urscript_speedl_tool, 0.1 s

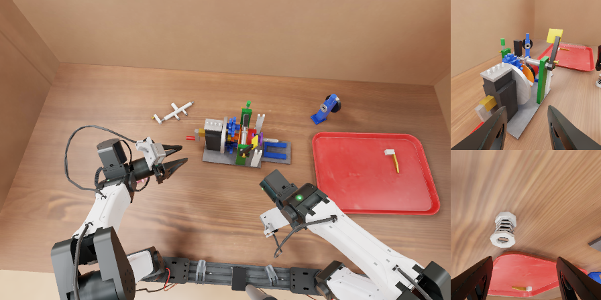R 223 770 144, 29 94 19, -46 -4 89, 62. L -117 687 283, 89 13 43, 44 -2 -90, 41. Camera 868, 1 92 40, 100 -2 0

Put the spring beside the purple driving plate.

speedl(in_tool([0.021, -0.045, -0.003, 0.04, -0.19, -0.15]), a=5) # right
rq_move(86) # right
speedl(in_tool([0.000, 0.000, 0.000, 0.00, 0.00, 0.00]), a=5) # left
rq_move(145) # left
